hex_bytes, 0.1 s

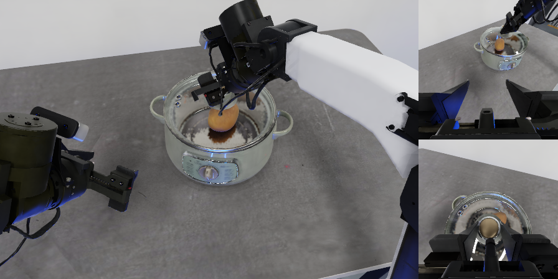R 21 433 494, -32 79 53, 86 1 50, 44. L -158 418 298, 32 65 69, 91 -1 -42, 83. Camera 612, 0 76 64, 100 0 0

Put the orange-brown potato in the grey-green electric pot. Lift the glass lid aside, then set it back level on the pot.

800800800800800800FFF8008008008008008000B8
